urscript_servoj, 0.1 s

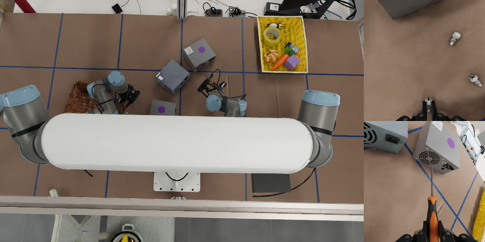R joints 19 -69 113 -96 65 27, 442 -228 117, 57 -21 -79, 58 -58 57, 24. L joints -34 -105 -98 -108 -113 57, 408 315 16, 0 0 -100, -84 54 0, 11. Camera -147 -9 1627, 25 -1 -97, 1 -100 1
servoj([0.3329, -1.1985, 1.9684, -1.6691, 1.1375, 0.4735]) # right
rq_move(187) # right
servoj([-0.5978, -1.8349, -1.7159, -1.8893, -1.9764, 0.9951]) # left
rq_move(223) # left

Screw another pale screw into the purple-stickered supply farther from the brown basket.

servoj([0.2601, -1.1564, 1.9318, -1.8113, 0.9443, 0.5381]) # right
rq_move(255) # right
servoj([-0.6032, -1.8449, -1.7363, -1.8582, -1.9819, 1.0000]) # left
rq_move(254) # left
